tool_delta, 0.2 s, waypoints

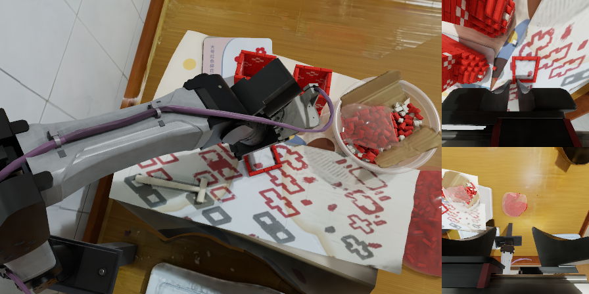R 518 319 43, 12 88 46, 98 -2 -20, 87. L 2 605 166, 31 95 10, 28 1 -96, 17. Camera 639, -9 96 25, 100 9 0

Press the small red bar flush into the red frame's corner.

R500500500 L502500499500500500499
